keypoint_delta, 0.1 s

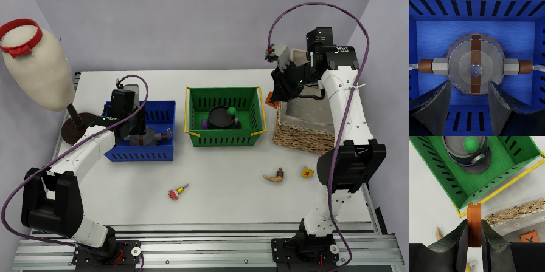R 215 672 570, -58 74 34, 55 5 83, 14. L -242 812 548, -2 72 70, 100 1 2, 42. Camera 941, 0 85 53, 100 0 0

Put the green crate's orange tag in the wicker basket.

R531488497519499538510498510 L500500500504500500495500500
